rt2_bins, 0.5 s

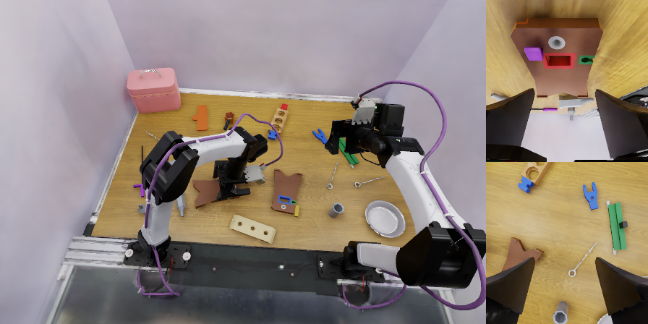R 343 -259 196, 72 27 -63, 28 -96 -9, 87. L 234 130 48, -7 21 -98, -97 -25 1, 86. Camera -171 36 843, 54 2 -84, 6 -100 2

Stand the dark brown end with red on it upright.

0 128 128 128 128 128 128 0 128 129 119 127 127 128 1
